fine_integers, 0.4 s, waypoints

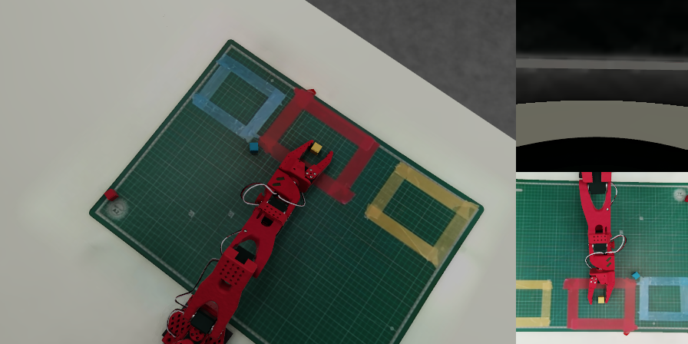R 386 25 18, 95 8 -30, -9 100 -2, 35. Camera 161 -4 749, 16 13 -98, 61 -79 0
38628,2534,1798,-960,18754,479,3488

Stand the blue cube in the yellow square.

35750,2649,4436,-1832,18793,-120,3544
